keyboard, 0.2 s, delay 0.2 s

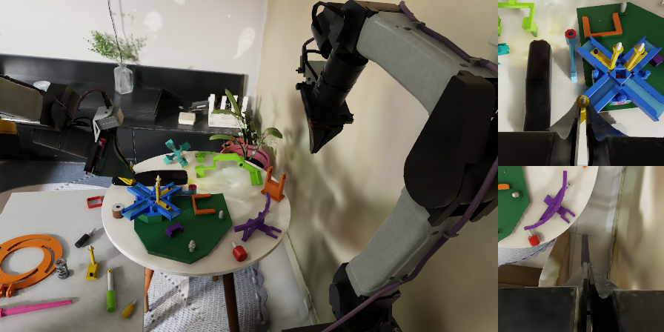R 160 322 586, -9 91 41, 98 0 22, 1. L -220 472 653, 92 37 15, 14 3 -99, 6. Camera 560, 6 55 83, 99 -11 0

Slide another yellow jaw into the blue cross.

L> f1 x6
